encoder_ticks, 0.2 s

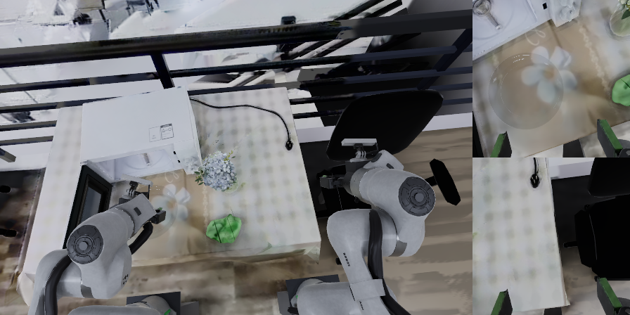R joints -3 -64 -8 -161 -4 125 -6, 343 -367 390, 46 1 -89, 1 -100 0, 87. L joints -7 -69 -8 -170 -4 128 5, 319 242 338, 44 -2 -90, -22 -97 -8, 88. Camera 68 -40 1167, 44 -2 -90, -9 -100 -2
2017,1324,1954,213,2002,3473,1982,87,1967,1268,1955,115,1998,3503,2108,88

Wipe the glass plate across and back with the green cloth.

2017,1324,1954,213,2002,3473,1982,87,1890,1299,1867,96,1960,3533,2058,88
